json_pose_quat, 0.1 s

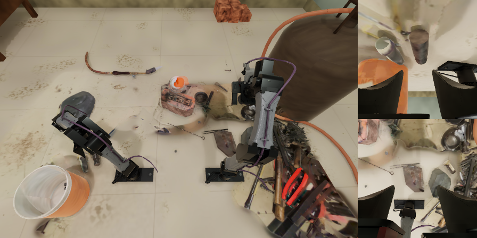R 276 -296 309, 50 0 -87, 2 -100 1, 87. L 99 490 77, -24 -9 -97, 32 -95 1, 59. Camera -193 19 944, 51 -1 -86, 0 -100 2
{"right": {"position": [0.276, -0.296, 0.309], "rotation": [0.001, 0.966, 0.009, 0.260], "gripper": 0.087}, "left": {"position": [0.099, 0.490, 0.077], "rotation": [0.024, 0.979, 0.160, -0.126], "gripper": 0.059}}

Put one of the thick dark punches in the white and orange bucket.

{"right": {"position": [0.276, -0.296, 0.310]}, "left": {"position": [0.096, 0.484, 0.052], "rotation": [0.029, 0.977, 0.171, -0.126], "gripper": 0.060}}
